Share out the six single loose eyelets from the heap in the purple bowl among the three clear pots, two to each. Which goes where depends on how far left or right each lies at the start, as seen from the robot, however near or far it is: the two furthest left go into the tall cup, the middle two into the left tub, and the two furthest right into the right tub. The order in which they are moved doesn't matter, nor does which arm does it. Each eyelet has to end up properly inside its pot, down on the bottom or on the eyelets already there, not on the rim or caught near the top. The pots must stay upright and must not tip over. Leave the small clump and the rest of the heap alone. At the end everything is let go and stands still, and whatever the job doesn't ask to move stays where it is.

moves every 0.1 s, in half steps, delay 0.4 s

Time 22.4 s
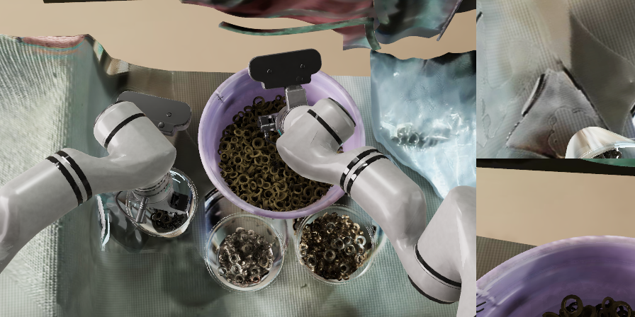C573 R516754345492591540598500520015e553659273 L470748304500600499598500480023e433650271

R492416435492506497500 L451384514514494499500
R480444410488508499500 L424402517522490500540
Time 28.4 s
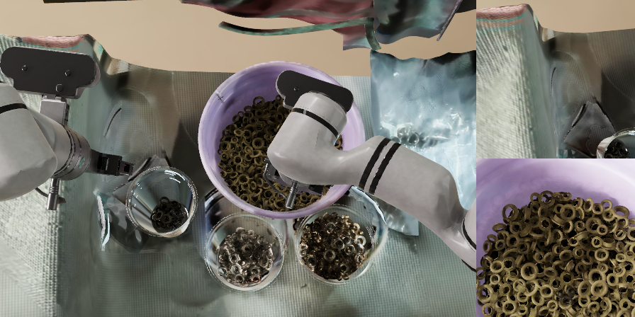C573 R520743312502600509595501470022e562652279 L453706309502598521599500489064e407632264

R496514500500500500494
R498508498500500500494
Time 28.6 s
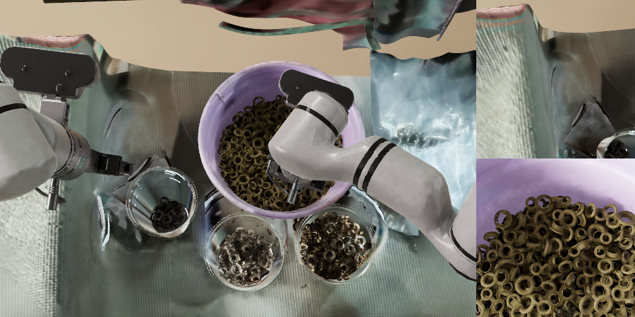C573 R521750316502600509595500470022e559654277 L453706309502598521599500489064e407632264

R498504498500500500489
R502502498500500498490
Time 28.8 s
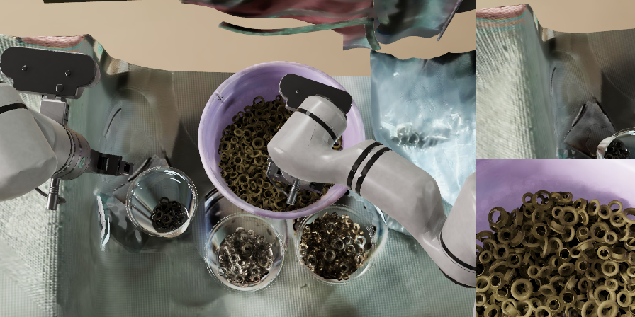C573 R521753316502600509595500470022e558655277 L453706309502598521599500489064e407632264

R502502498500500498492
R500502498500500500495
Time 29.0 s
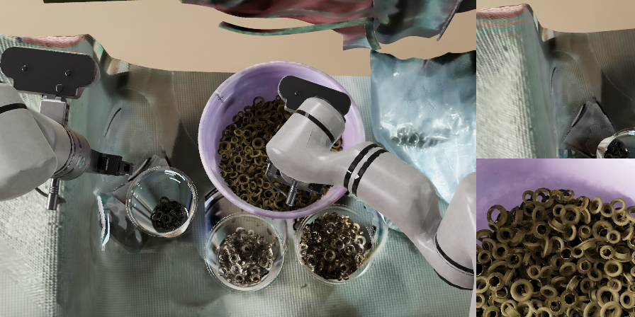C573 R521755316502600509595501470019e556656276 L453706309502598521599500489064e407632264

R500502500498500500495
hold
